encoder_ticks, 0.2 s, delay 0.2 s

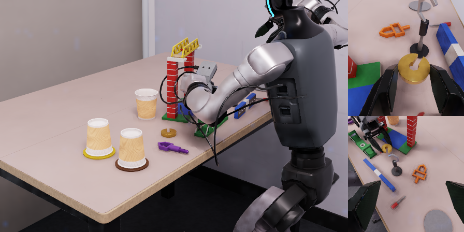R joints 3 -81 -40 11 37 28 89, 229 -294 208, 48 65 -59, 80 -60 -1, 82. L joints -51 29 -40 3 -27 29 -44, 276 -84 57, 6 -91 -41, -100 -7 3, 38. Camera -489 1169 564, 55 -75 -37, -80 -60 1
2083,1126,1590,2173,2469,2370,3062,82,1473,2376,1589,2088,1739,2383,1548,38

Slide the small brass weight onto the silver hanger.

2083,1126,1590,2173,2469,2370,3062,82,1351,2201,1523,2422,1805,2211,1459,25
